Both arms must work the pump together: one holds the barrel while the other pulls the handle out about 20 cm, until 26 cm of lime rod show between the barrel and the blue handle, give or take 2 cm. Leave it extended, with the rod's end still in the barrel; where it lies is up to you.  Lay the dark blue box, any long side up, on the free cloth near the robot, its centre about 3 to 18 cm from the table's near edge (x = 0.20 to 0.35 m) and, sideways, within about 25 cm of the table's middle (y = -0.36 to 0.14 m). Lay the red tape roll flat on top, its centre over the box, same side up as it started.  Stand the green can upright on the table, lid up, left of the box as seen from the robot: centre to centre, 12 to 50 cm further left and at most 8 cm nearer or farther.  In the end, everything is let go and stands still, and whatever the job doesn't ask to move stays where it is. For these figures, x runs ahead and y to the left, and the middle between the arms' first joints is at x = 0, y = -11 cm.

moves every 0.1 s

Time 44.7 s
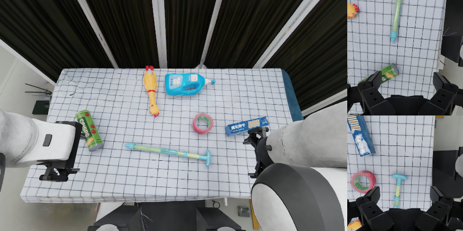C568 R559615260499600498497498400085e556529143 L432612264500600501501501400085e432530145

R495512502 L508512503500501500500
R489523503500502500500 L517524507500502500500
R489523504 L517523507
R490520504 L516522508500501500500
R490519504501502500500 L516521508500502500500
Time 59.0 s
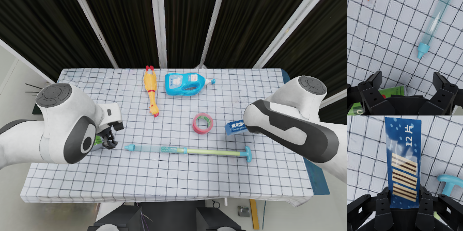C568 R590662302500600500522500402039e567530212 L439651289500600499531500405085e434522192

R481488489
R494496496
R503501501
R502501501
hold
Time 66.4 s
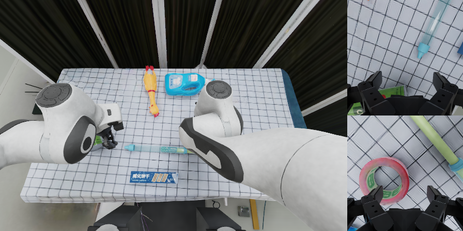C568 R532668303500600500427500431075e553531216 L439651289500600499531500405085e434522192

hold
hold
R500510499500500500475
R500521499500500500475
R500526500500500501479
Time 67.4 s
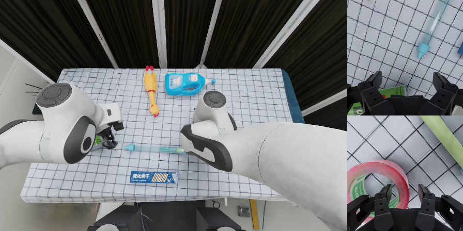C568 R532681302500600500427500431041e552536224 L439651289500600499531500405085e434522192

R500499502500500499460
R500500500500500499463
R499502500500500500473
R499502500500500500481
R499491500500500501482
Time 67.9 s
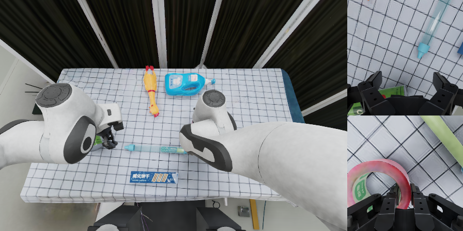C568 R532681303500600500427500431018e552535223 L439651289500600499531500405085e434522192

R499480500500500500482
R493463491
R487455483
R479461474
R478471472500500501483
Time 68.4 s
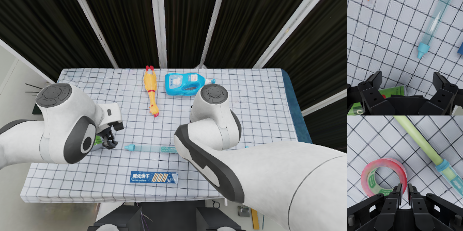C568 R527663296501600500428501431007e552528209 L439651289500600499531500405085e434522192

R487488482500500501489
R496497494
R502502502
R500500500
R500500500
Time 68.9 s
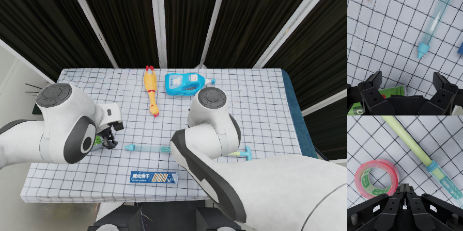C568 R525661293500600500427500431001e551526204 L439651289500600499531500405085e434522192

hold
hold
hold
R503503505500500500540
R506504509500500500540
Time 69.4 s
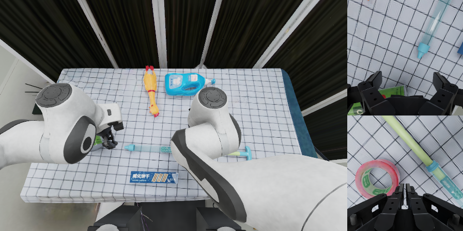C568 R525662294500600500427500431009e551526205 L439651289500600499531500405085e434522192

R507508512500500500540
R506509511500500500536
R504509508500500500528
R504506507500500500519
R503504505500500500510
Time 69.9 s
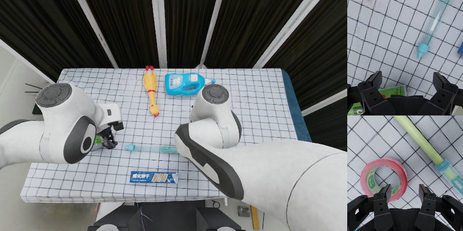C568 R528666298500600500427500432049e552529211 L439651289500600499531500405085e434522192

R501505503
R500507501
R500508501
R501507502
R500503501
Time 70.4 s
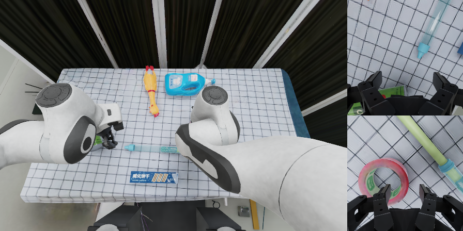C568 R528669298499600500427499431050e552530213 L439651289500600499531500405085e434522192

R500500501
hold
hold
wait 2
R499511500
R499522499
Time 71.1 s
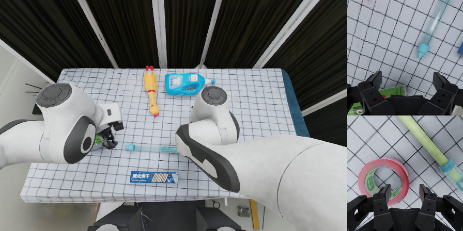C568 R528671298500600500427500431050e552530214 L439651289500600499531500405085e434522192

R499528500500499499500
R500524501
R500517502
R500517502
R500513502501501500460
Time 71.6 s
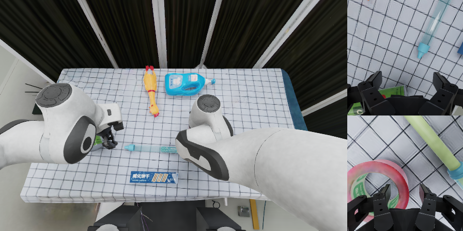C568 R528681298501600499428500431050e551535222 L439651289500600499531500405085e434522192

R500505502501501500460
R500499501500500500460
R500499500500500500464
R500502500500500500473
R500502500500500500482
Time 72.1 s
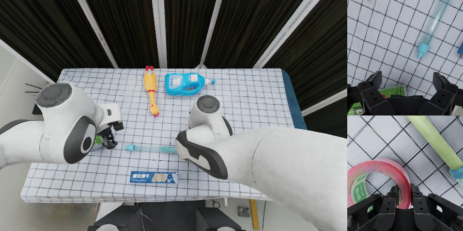C568 R528682298501600500427500431017e550535223 L439651289500600499531500405085e434522192

R500491500500500500483
R500480500500500500483
R493463492
R487455482
R480461473
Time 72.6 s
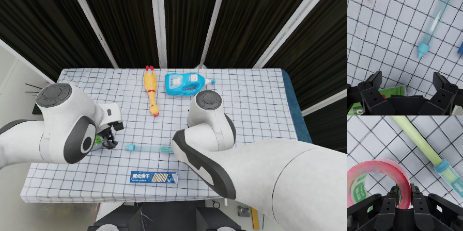C568 R525668294501600500427501431017e551529212 L439651289500600499531500405085e434522192

R479471471
R487488483
R496497494
R503501503
R501501502
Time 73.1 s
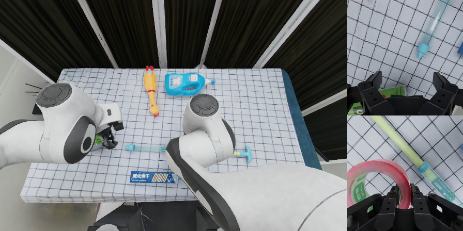C568 R521663288501600500427501431017e550526203 L439651289500600499531500405085e434522192

R498499501
hold
hold
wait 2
R485499491500496501490e497499495
R449496464500488501490e491496482
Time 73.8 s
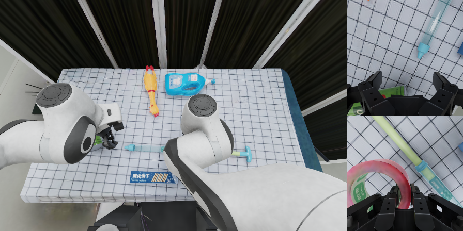C568 R516662286500600500431500428017e550526201 L439651289500600499531500405085e434522192

R410493425500478502490e486492464
R398492392500473501490e488491449
R421495384500473500490e496492447
R454500403501478499490e502496457
R477501438501486500490e504498473
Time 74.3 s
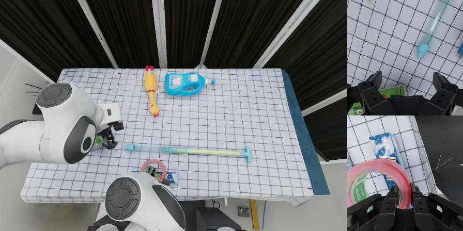C568 R477660236500600500469500405017e546522181 L439651289500600499531500405085e434522192

R493500477500495500490e503499490
R501500501
R502500506
hold
hold
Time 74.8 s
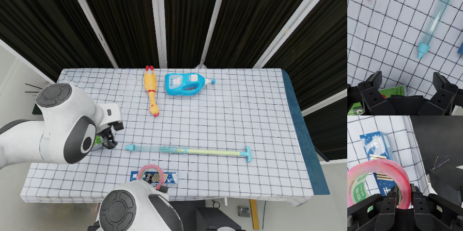C568 R476660234500600500472500404017e546522179 L439651289500600499531500405085e434522192

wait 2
R500508500
R500515500
R500518500
R500514502
R500508502
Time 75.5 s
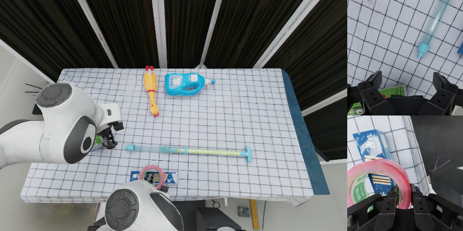C568 R476666234500600499472499404017e543523184 L439651289500600499531500405085e434522192

R499507501
R499505501501500500533
R500502501501500500533
R500499501500500500532
R501499500500500500523
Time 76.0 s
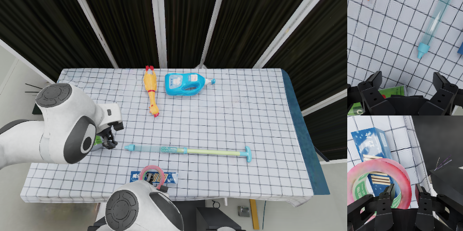C568 R476668234500600500472500404040e543523185 L439651289500600499531500405085e434522192

R501490500500500500514
R501482500500500500505
R505468500
R508461499
R522462501
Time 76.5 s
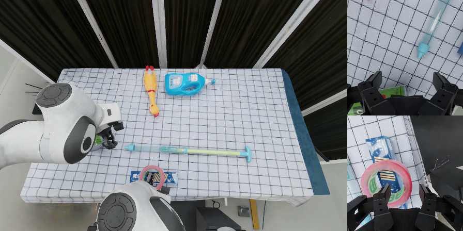C568 R479654234500600501471501404049e551522172 L439651289500600499531500405085e434522192

R534468501
R543475502
R541474502
R536475501
R533478501
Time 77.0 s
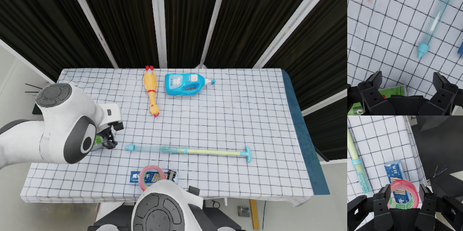C568 R498640235500600500471501404049e565526153 L439651289500600499531500405085e434522192

R519490501
R506498501
R498503500
hold
hold
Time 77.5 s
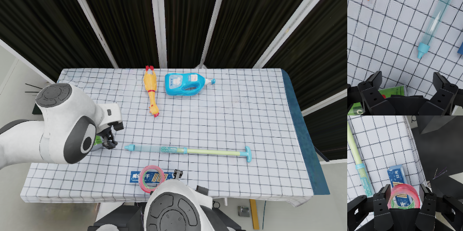C568 R501639236500600500472500404049e568527149 L439651289500600499531500405085e434522192

hold
L499501502500498500500e500500502
L496501504499493499500e499501506
L491502509498486499500e498502513
L485503513495481499500e497503520
L480503516494476499500e496505525
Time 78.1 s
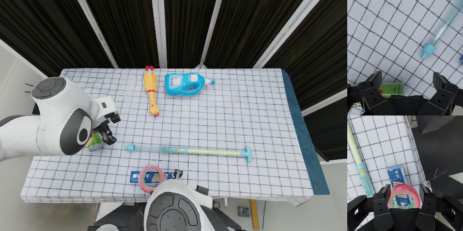C568 R501639236500600500471500404049e568527149 L434652293502600496552495415085e433523197

L476504518493471499500e495506528
L472505518492468499500e494508530
L469507518491466500500e493510533
L466508519491464501500e492512534
L464509517490463502500e491514533
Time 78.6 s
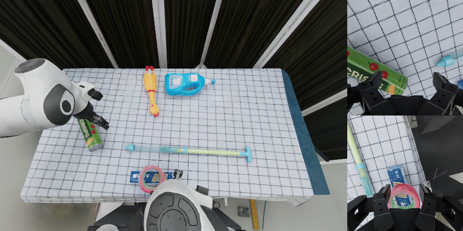C568 R501639236500600500471500404049e568527149 L418656301508598484592487463085e429528212

L463509514489463502500e491515533
L462509513489464503500e491517531
L463508512490467504500e491517529
L466508509491469504500e491517526
L469507507491472504500e492516523
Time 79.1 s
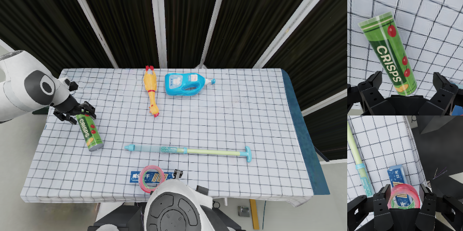C568 R501639236500600500471500404049e568527149 L399660307515596475596492527085e424536226

L473507505492476504500e493515520
L479505505493481504500e494513517
L485504503495486503500e496510512
L491502501497492501500e497506507
L496501500499497500500e499503503
